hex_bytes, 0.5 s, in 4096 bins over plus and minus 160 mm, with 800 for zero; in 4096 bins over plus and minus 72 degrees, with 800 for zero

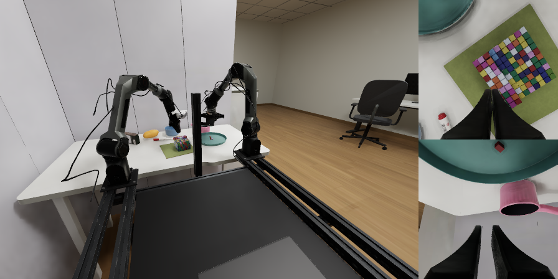R 26 315 1075, 8 70 71, -99 0 12, 12. L -192 334 924, 26 97 1, -8 3 -100, 0. Camera 442, 0 39 92, 100 0 0

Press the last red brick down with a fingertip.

7857728788327F983BE4C8A07DB87D7F37FC826FFF
